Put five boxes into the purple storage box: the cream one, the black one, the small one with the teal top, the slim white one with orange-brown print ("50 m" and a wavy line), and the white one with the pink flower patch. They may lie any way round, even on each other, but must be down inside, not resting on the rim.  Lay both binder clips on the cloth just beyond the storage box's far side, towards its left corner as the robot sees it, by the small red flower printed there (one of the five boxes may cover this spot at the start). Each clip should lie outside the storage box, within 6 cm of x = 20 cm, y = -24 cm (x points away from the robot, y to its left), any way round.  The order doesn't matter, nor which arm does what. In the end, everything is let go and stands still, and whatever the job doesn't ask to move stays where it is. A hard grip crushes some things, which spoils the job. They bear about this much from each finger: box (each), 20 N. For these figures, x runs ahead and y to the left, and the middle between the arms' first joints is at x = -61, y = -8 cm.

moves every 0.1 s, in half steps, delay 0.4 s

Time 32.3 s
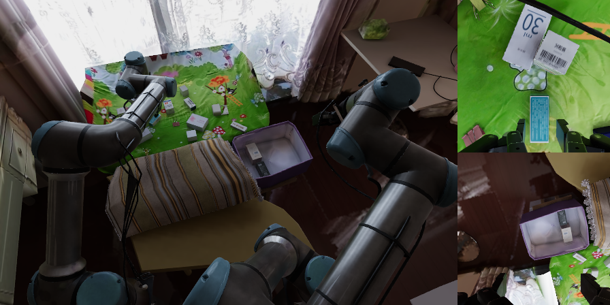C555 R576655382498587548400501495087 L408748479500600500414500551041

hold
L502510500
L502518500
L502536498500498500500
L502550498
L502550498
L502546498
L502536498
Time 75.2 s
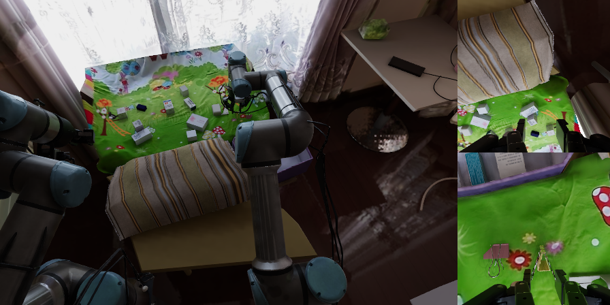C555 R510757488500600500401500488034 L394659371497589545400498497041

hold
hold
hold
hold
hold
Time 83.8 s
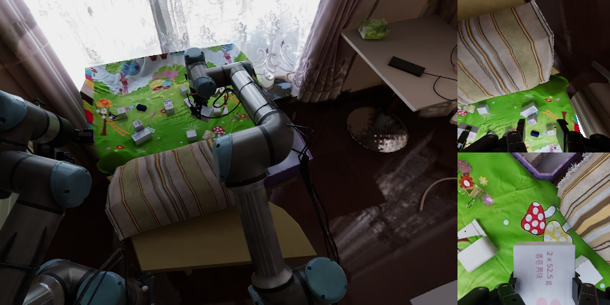C555 R474735467500600500456500410060 L394659371497589545400498497041

R704538405502554500500
R704548405502550500500
R704554405502548500500
R704556405500548500500
R701562407500548500500
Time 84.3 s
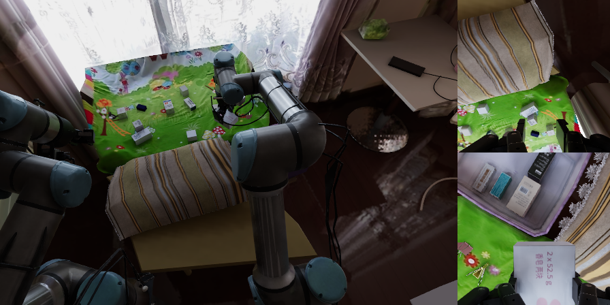C555 R503735454500600500432500427060 L394659371497589545400498497041

R699566407500548500500
R689584412500550500500
R681602416502552500500
R656632426502542500500
R634658437502530500500
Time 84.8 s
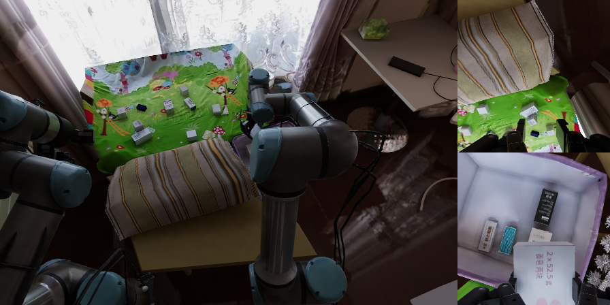C555 R534744440500600500416500446060 L394659371497589545400498497041

R599668453500518500500
R568672466500510500500
R541644476
R523618485
R513588491
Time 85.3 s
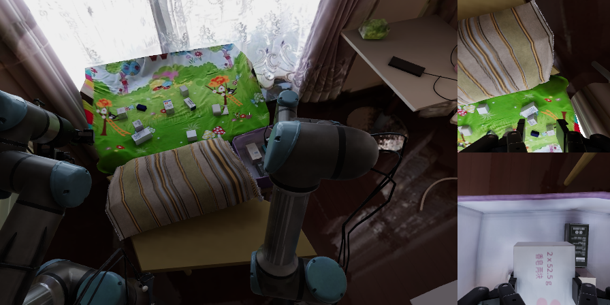C555 R558762429500600501406500465060 L394659371497589545400498497041

R506566494
R504544496500500500517
R504530498500500500517
R502518498500500500517
R502510498500500500517
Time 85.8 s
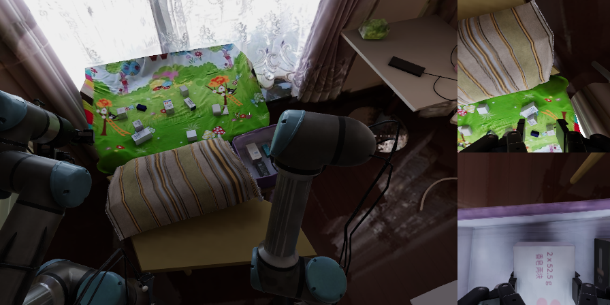C555 R563781426500600501406500467060 L394659371497589545400498497041

R502504498
hold
hold
hold
R502488500
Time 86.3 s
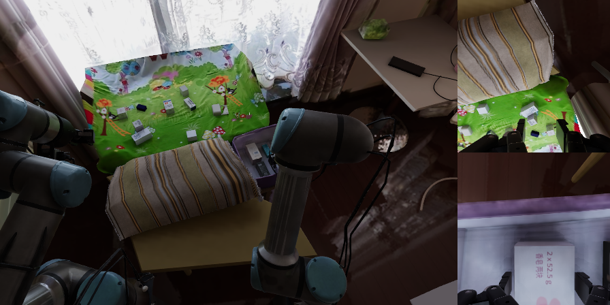C555 R563785426500600501406500467077 L394659371497589545400498497041

R502476500
R500436500
R500400500
R500358502
R500324502
R500302496500500500510
R501288488500500500510
R501282476500500500510
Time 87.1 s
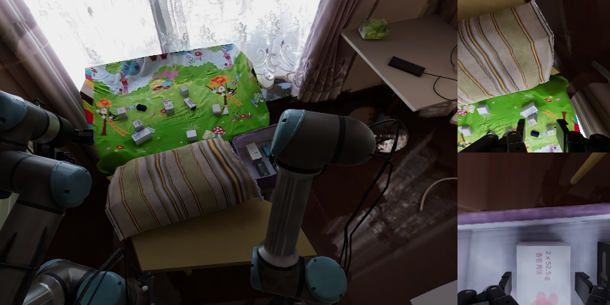C555 R563777426500600500406500467077 L394659371497589545400498497041

R502280466500500500510
R502294462
R500308460
R500348466
R500382472
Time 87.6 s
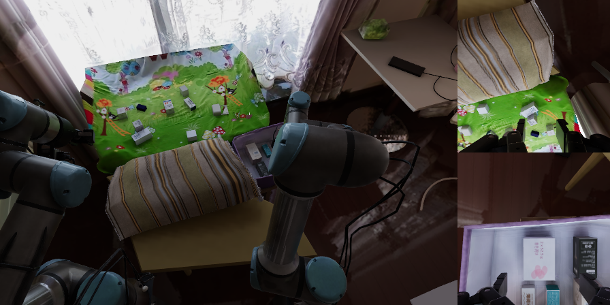C555 R563747424500600500406500467087 L394659371497589545400498497041

R499422482
R501452490
R500472496
R500484498
R500490500
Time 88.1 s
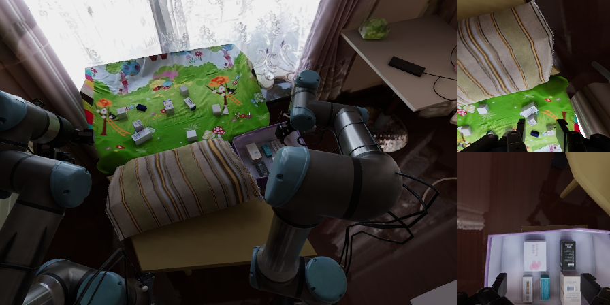C555 R564724419500600500406500467087 L394659371497589545400498497041

R500494500
R500496500
hold
hold
hold
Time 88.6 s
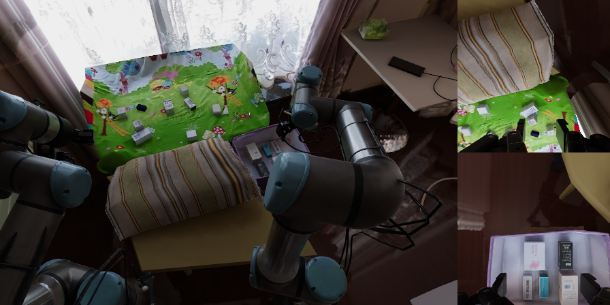C555 R564721418500600500406500467087 L394659371497589545400498497041

hold
hold
hold
hold
hold
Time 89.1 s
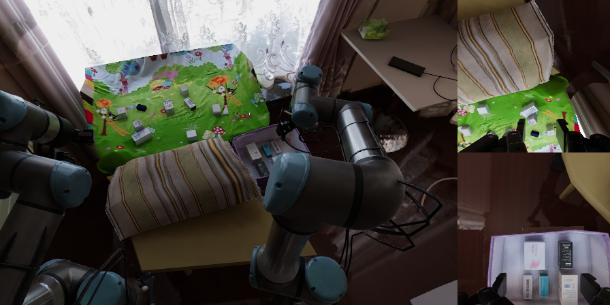C555 R564720418500600500406500467087 L394659371497589545400498497041

hold
hold
hold
hold
hold
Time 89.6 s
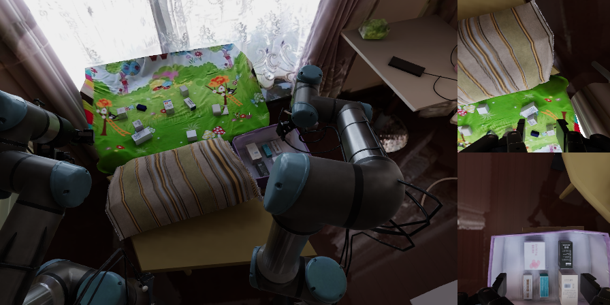C555 R564720419500600500406500467087 L394659371497589545400498497041

hold
hold
hold
hold
hold
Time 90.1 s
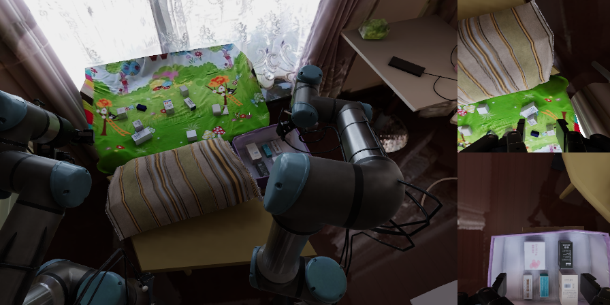C555 R564720419500600500406500467087 L394659371497589545400498497041

done
